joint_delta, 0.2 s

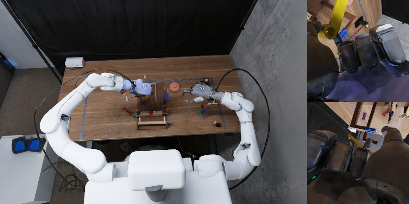R joints -50 -55 5 -86 -13 67 26, 472 -210 285, 21 51 -84, -69 -53 -50, 29, tips -61 -147 236, -58 -182 236, -27 -148 136, -6 -149 133, 15 -156 127. L joints -20 59 68 -108 42 -51 -11, 492 25 313, 42 -9 -90, 18 -97 18, 23, tips -53 156 228, -53 189 229, -23 156 128, -5 159 123, 14 165 116. Camera -113 17 1304, 48 -2 -87, -4 -100 0

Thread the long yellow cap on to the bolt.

R564511426520513521514502i500500500m500500500 L519515490452541493540477r500500500
